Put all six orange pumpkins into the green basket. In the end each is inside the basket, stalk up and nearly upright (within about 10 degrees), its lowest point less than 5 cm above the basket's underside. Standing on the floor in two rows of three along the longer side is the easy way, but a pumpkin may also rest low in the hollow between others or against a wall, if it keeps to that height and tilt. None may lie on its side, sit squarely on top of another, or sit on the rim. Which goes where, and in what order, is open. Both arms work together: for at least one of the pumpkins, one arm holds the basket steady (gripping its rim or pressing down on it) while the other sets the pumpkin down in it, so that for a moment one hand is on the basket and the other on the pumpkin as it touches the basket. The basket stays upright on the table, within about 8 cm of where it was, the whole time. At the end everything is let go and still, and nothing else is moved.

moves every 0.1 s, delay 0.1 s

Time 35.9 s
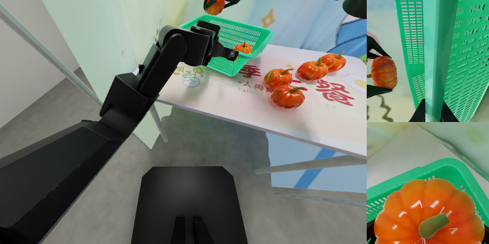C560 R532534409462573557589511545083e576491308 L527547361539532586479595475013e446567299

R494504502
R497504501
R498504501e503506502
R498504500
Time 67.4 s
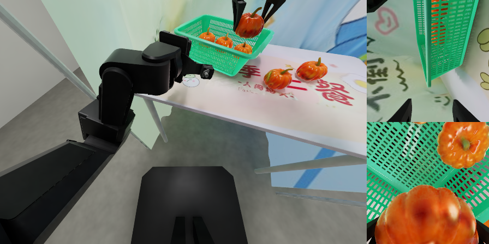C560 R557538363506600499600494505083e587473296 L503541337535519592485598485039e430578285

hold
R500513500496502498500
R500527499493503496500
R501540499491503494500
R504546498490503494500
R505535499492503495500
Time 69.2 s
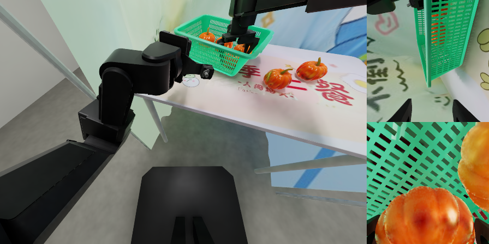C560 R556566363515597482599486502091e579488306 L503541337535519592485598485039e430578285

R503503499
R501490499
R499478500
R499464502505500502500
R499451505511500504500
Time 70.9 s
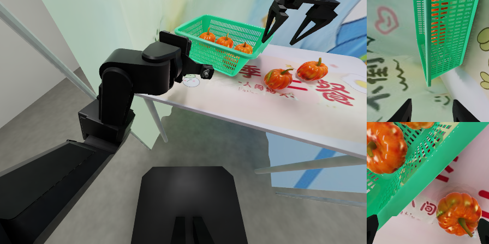C560 R582542345490599506599510504099e621479275 L503541337535519592485598485039e430578285

R521508477500497505500
R519509479500498504500
R515507484
R510507487500498502500
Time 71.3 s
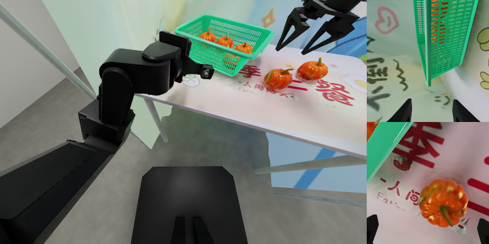C560 R590545339485599506599515506099e630483267 L503541337535519592485598485039e430578285

R507506489500497502500
R508507489
R507507490499499501500
R505506492
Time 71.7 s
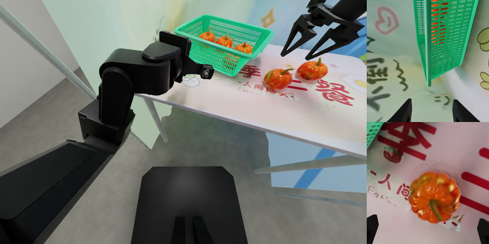C560 R593547336483598506598516508099e633485263 L503541337535519592485598485039e430578285

R504505493499499501500
R504505492
R504506492499500502500
R504506492
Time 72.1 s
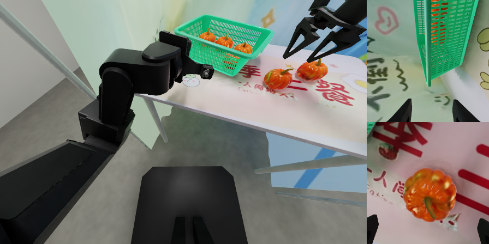C560 R595548335482598506598517508099e634486262 L503541337535519592485598485039e430578285

R502505493e502498495
R500504494e500497497
R499500495
R496496498
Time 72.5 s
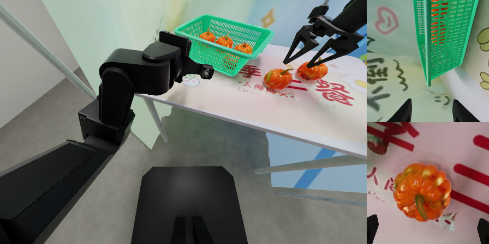C560 R597551334482598504598517507099e635486261 L503541337535519592485598485039e430578285

R496497498
R497497499
R499498499
hold
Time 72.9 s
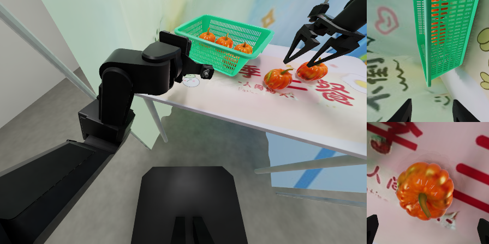C560 R596550333482598504598518508099e635486261 L503541337535519592485598485039e430578285

hold
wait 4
R495512501500499500500
R490524501
R490532498
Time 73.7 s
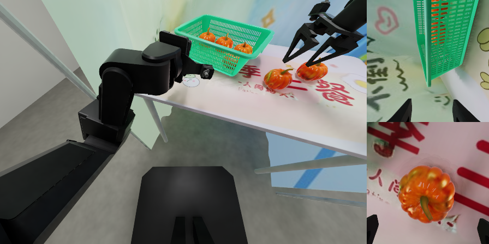C560 R595553334481598508598519509099e635487261 L503541337535519592485598485039e430578285

R490534497497497500500
R492528499497498499500
R493525499497499499500
R493522499
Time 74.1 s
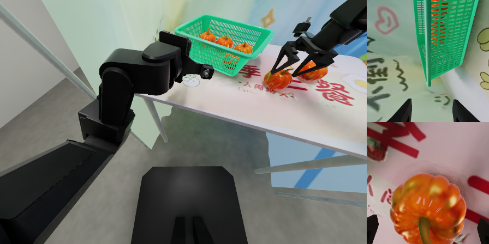C560 R593562334480598507598519510099e635490264 L503541337535519592485598485039e430578285

R494523498
R495516498498499498500
R496510497497498498500
R496505499498498499495e499505505
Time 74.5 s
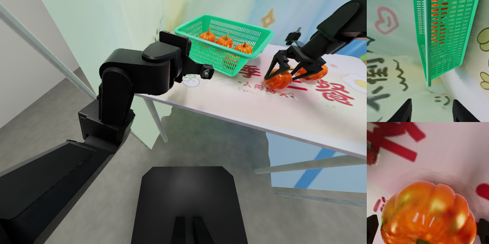C560 R592567334480598506598519510099e634491266 L503541337535519592485598485039e430578285

R498505500499499499495e499505504
R498504501500499499490
R499503500499500499490
R499503500499500499490
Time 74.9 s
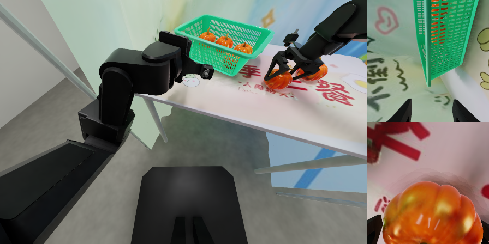C560 R591567334480598505598520510085e634492267 L503541337535519592485598485039e430578285

R499502500499499499490
R499502500500499500490
R500502500500500500490
R501503499499500500490
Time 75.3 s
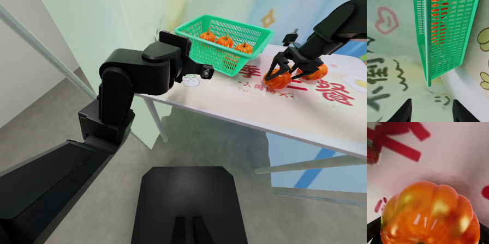C560 R591567334480598505598519511080e634492267 L503541337535519592485598485039e430578285

R500502500499500500495
R501502500500501500495
R501491500500500500495
R501479499499500500505
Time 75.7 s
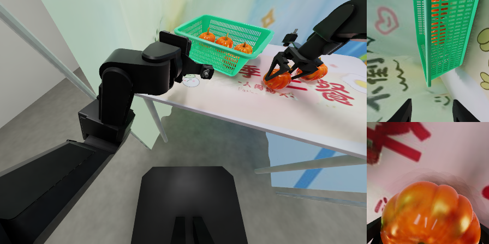C560 R591567333480598504598519511080e634491266 L503541337535519592485598485039e430578285

R498461505502501501500
R494446510505502502500
R484442518506501503500
R476444523505501502500
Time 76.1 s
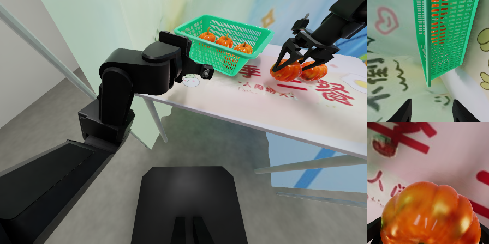C560 R588553334479598504597520510080e632487266 L504541337535519592485598485039e430578285

R470451529504502502500
R467455534506502503500
R471467532505502502500
R474474529504502502500e481497521
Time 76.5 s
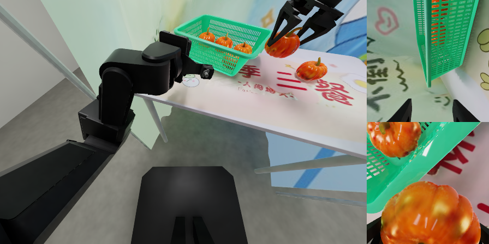C560 R575540344478597506597522510080e624481274 L503541337535519592485598485039e430578285

R476479527503503502500e483502521
R486488518502502503500
R485491517
R481488522503503502500
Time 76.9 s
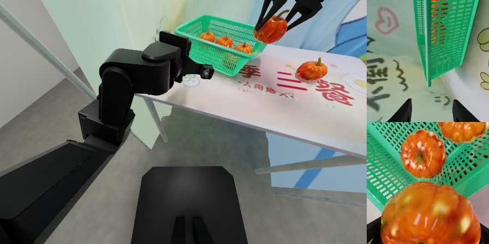C560 R567535351476597509597523509080e617480281 L503541337534519592485598485039e430578285

R472487527503502502500
R481490517e488505515
R485492518502502502500e489508514
R481493523502503504500
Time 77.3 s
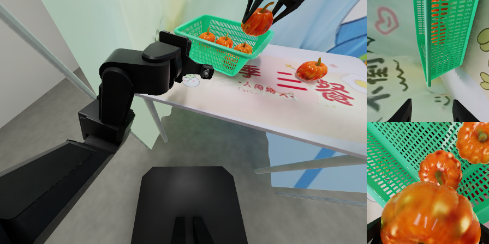C560 R558533358475596511597524509080e609481288 L503541337534519592485598485039e430578285

R472491527502502503500
R481491518502502502500
R484493517502503502500
R482495522502503503500
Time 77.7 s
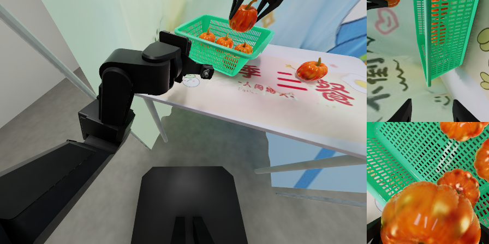C560 R549533365474596512597525508080e601482295 L503541337534519592485598485039e430578285

R472496527502502503500
R481495517
R484494518501502502500e483506511
R482494523502503503500e478508513
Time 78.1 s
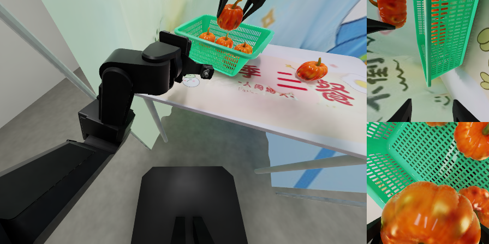C560 R540533372474596514596525507080e592484300 L503541337534519592485598485039e430578285

R471498527502503504500
R481497516501501503500
R485495518501502503500
R485496523502504503500
